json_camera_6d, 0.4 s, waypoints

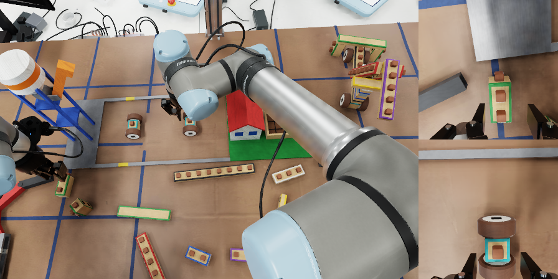R -67 -73 863, 5 41 91, 100 -5 -3, 48. L -455 110 801, 7 49 87, 99 5 -11, 48. Camera 828, -5 -41 -91
{"right": {"position": [-0.067, -0.073, 0.863], "rotation": [-0.031, -0.911, 0.411, 0.998, -0.048, -0.033], "gripper": 0.048}, "left": {"position": [-0.455, 0.110, 0.801], "rotation": [0.098, -0.869, 0.485, 0.993, 0.050, -0.111], "gripper": 0.048}}

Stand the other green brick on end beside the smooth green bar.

{"right": {"position": [-0.067, -0.074, 0.863], "rotation": [-0.030, -0.911, 0.411, 0.998, -0.048, -0.033], "gripper": 0.048}, "left": {"position": [-0.458, 0.107, 0.810], "rotation": [0.053, -0.828, 0.559, 0.998, 0.020, -0.066], "gripper": 0.048}}
